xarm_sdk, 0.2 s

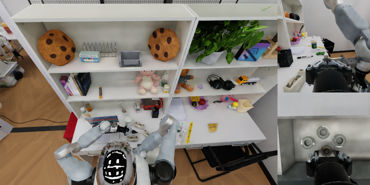R 202 -110 -103, 0 0 -100, 0 -100 0, 56. L 384 -88 159, -12 -96 -26, -99 13 0, 3. Camera -108 -64 1288, 65 -4 -75, -4 -100 2
right.set_servo_cartesian([201.7, -109.9, -103.4, 179.8, 0.0, 0.0])
right.set_gripper_position(471)
left.set_servo_cartesian([383.5, -87.8, 159.4, 179.7, -74.7, -96.9])
left.set_gripper_position(23)

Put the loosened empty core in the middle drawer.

right.set_servo_cartesian([202.0, -109.8, -94.3, 179.8, 0.0, 0.0])
right.set_gripper_position(482)
left.set_servo_cartesian([383.7, -87.7, 159.3, 179.5, -74.6, -96.6])
left.set_gripper_position(0)
